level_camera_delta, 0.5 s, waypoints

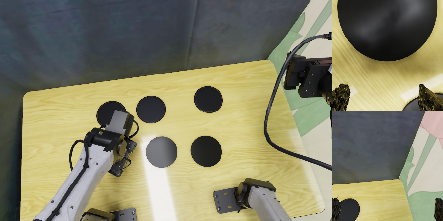R 296 385 251, 7 48 87, 99 -12 -2, 93. L -147 759 101, -5 100 -1, 43 3 90, 69. Camera 824, 0 94 34, 100 0 0

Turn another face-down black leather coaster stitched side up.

R500500500500500500501 L504520500501498495501
